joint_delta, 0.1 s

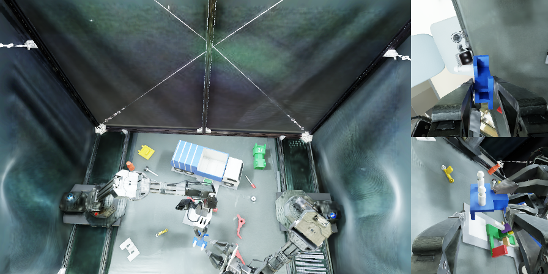R joints 49 24 25 -91 74 90, -177 -40 138, 48 85 -20, 65 -20 73, 49. L joints 2 33 -18 -40 90 -155, -135 1 144, -65 20 -73, 69 -25 -68, 23. Camera -218 11 1257, 44 -2 -90, 3 -100 3

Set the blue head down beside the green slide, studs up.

R486513490487491502501 L500500500500500500477
